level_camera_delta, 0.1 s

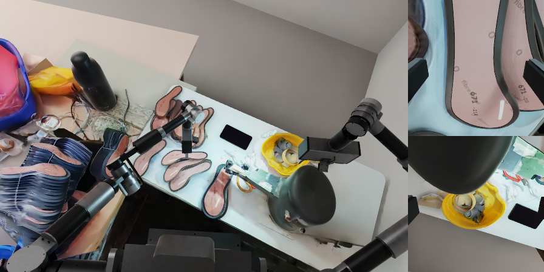R 389 930 301, 0 100 1, -100 0 10, 82. L -57 1295 477, -3 96 -28, 3 -28 -96, 64. Camera 1356, 2 92 39, 100 -2 0

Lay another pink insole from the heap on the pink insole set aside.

R500500500500500500500 L498514497497501501499
